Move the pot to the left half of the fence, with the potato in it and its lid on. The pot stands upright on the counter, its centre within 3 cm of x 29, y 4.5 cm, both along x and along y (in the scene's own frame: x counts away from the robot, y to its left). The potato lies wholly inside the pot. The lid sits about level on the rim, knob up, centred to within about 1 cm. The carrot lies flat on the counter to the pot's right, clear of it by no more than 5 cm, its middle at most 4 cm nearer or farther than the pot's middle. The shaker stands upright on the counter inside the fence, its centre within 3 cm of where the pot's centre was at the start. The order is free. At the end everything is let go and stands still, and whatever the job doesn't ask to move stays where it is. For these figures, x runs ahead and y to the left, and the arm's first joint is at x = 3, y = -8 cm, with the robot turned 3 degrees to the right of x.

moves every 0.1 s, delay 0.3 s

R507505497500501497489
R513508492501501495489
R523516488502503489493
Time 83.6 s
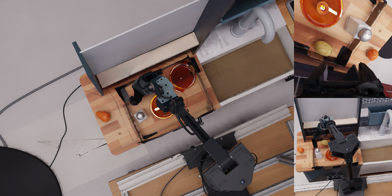C586 R494731270467594492445475420053

R533522484502504483500
R534521483503504482500
R532520483503504483500
R523515485502501488500
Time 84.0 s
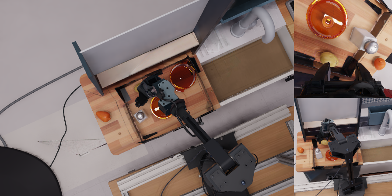C586 R502738267481598494437483424042

R516511488501499493500
R507504493502499497500
R502500495
R499497497
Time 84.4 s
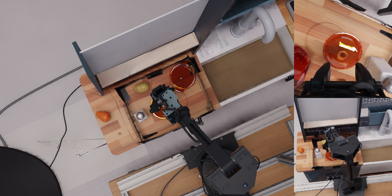C586 R513746263499600497432497427042

R499498496
R499498496
R499498497
R500498498
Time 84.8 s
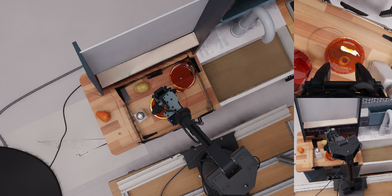C586 R513746263500600497431497428042

hold
hold
hold
hold
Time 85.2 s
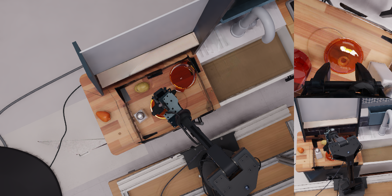C586 R513746262500600498432498427042

hold
R499504499
R500506499
R500508499
R500509499
R501507498
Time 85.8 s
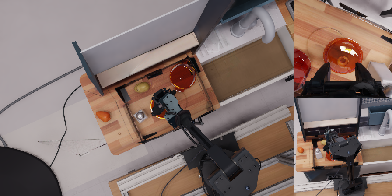C586 R513746262499600499432498427042

R501509498498500499500
R501511498497500499500
R501512498497501499500
R501512498
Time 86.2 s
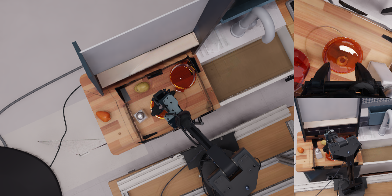C586 R513747262498600500432499426042

R501511498
R501511498
R500510498
R500507498
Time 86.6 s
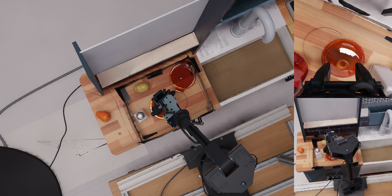C586 R513750262499600500432499427042

R501505498
R500504499
R501503499
R500503499
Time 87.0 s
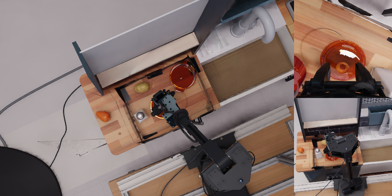C586 R513752262499600499432499426042

R501504498
R500503499
hold
hold
R500501500499499499469
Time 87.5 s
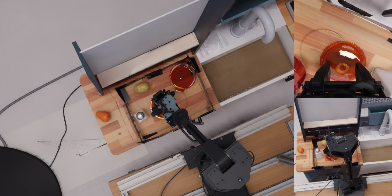C586 R513752262499600499432499426042

R500501500499500500469
R502501500499500500480
R502502499499500499490
R501502499499500499490
R501502500500500500490
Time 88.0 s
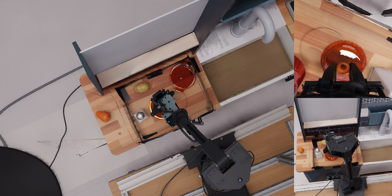C586 R513752262499600499433499426021

R500492502
R499484503
R498476503
R497470503
R495476506503500503490
R495484506504500503490
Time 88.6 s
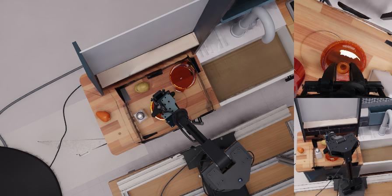C586 R514751260503600494433498426021

R496489505503500502490
R496489505503500502490
R496490505503500502490
R496490504503500502490
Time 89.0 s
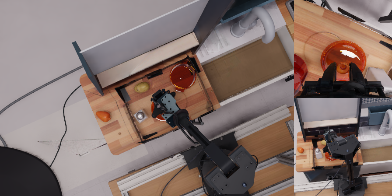C586 R514748260503600494433497426021

R497492503503500502490
R498495502
R499498501
hold
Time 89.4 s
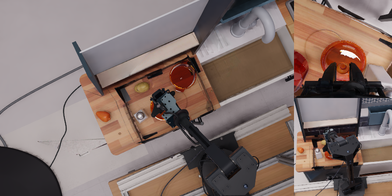C586 R513746261501600496433498426021

hold
R509501499500505500490
R519502498500509501490
R531505497500516500490
R539509495499521499490
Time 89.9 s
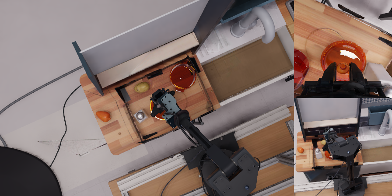C586 R513745262500600497433498426021

R532511496499518500490
R525513496500513500490
R516514497500508500490
R511514496499504500490
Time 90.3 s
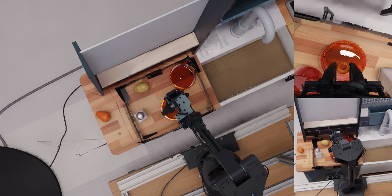C586 R525747261500600497419498442021

R506513497
R505512496
R503509496
R503507495497501499490
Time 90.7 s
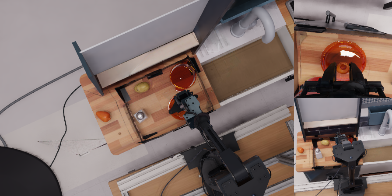C586 R528750262498600500415499448021

R503505496
R503505495
R503505496
R503505496
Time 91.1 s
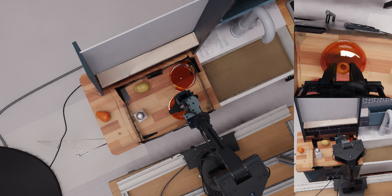C586 R528751262498600500415499448021

R503505496
R501502498
hold
hold
hold
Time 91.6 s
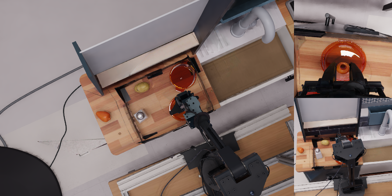C586 R529752261499600498414498449021

R500501500500500500532
R500501500500499500532
R500500500500500500523
R501500500500500500505
hold
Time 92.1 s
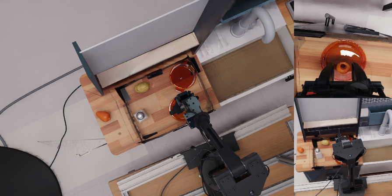C586 R529752261499600498415498448047

hold
hold
R497490503
R495480505
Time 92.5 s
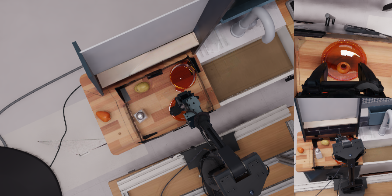C586 R529752261499600498414498448052

R485477508503490499500
R473475514507480500500
R468483514508469499500
R467490513510462498500
R468495511510460498500
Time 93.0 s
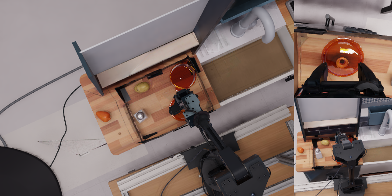C586 R526747262500600496419498442052

R469499510509459498500
R469499511509460498500
R469499511510461497500
R468499511510461497500
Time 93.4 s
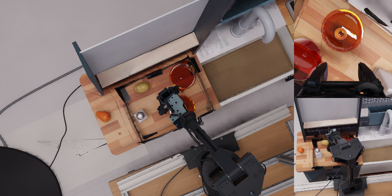C586 R515744266501600509461509408052

R466499510509460498500
R470498509507469499500
R474498508506478499500
R484498505504488499500
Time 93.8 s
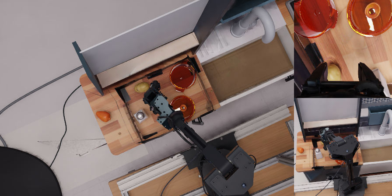C586 R504745269496598521514521403052

R492498502502495500500
R495497501502497500500
R496498501
R496498501
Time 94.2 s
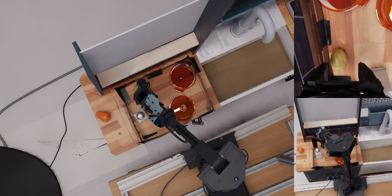C586 R499745271493597523531525408052

R495497501
R496498501
R498499500
hold
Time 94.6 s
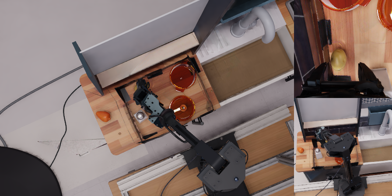C586 R499745271492597524532526409052

hold
R500502502
R500504504
R501505506
R502506507499501500500
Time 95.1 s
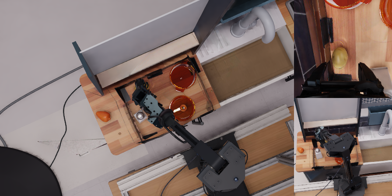C586 R498745271492597525533526409052

R502506507
R502506506
R502506505499501500500
R502507504
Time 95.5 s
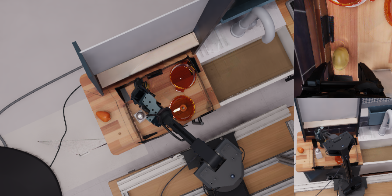C586 R497747272492597525535526410052

R502508503498501499500
R502507503
R502504504
R504501500497502499500
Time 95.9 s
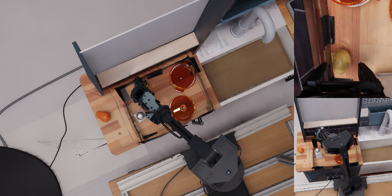C586 R497749273493597524537525410052

R505498497495502499500
R505498496495502499500
R505497496494502499500
R505495495493502498500
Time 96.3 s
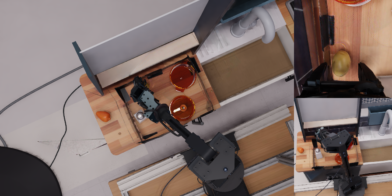C586 R497751273494598521537522410052

R504495496495502499500
R502498501497502500500
R502503503497502499500
R502503504497502500500
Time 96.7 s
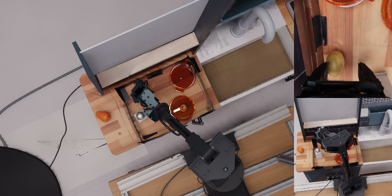C586 R498750270497599514538514409052

R502506504497502500500
R502507504498503500500
R501507502
R503507500
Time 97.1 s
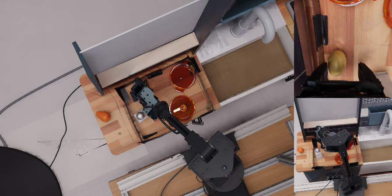C586 R498751272497599513538513408052

R504506499
R505507498
R505505498
R505504498
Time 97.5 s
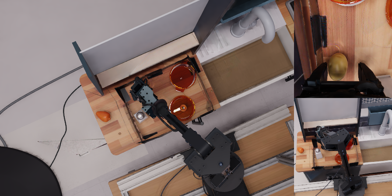C586 R497753272497599513538513408052

R504503498
R504503498
R505503498
R504502498
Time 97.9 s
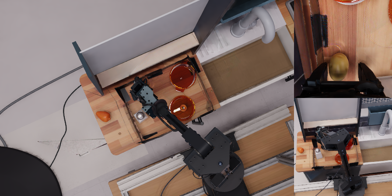C586 R497753272497599513538513408052

R503502499
R502501500
R502501500
hold
hold
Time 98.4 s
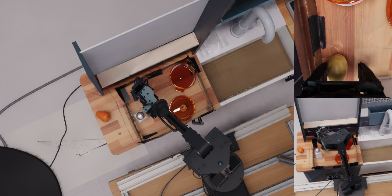C586 R498754272497599512537512408052

hold
R500500500500500500471
R500500500500500500471
R500500500500500500482
R500500500500500500492
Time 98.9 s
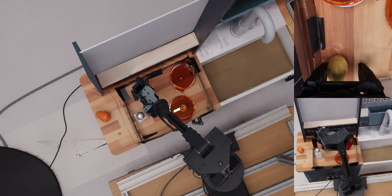C586 R498754272497599512537512408041

R500500499500500500493
R500500500500500500493
R501492499
R502484497
